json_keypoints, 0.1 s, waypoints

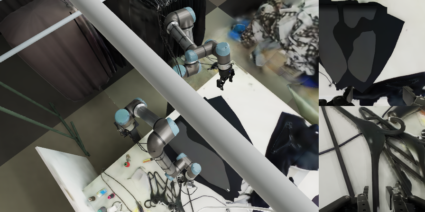R 687 -267 62, 12 -45 -89, -79 -59 19, 33. L 379 365 617, 48 2 -88, 0 100 2, 88. Camera 495 -356 1743, -26 23 -94, 67 75 0
{"right": {"points": [672.6, -213.2, 168.2, 708.4, -251.2, 56.9, 666.4, -282.5, 66.9]}, "left": {"points": [321.4, 362.9, 722.8, 378.7, 418.9, 618.5, 379.1, 311.4, 616.5]}}

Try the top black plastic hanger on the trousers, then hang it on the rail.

{"right": {"points": [674.5, -223.0, 152.4, 711.2, -260.2, 41.1, 669.8, -291.8, 50.7]}}
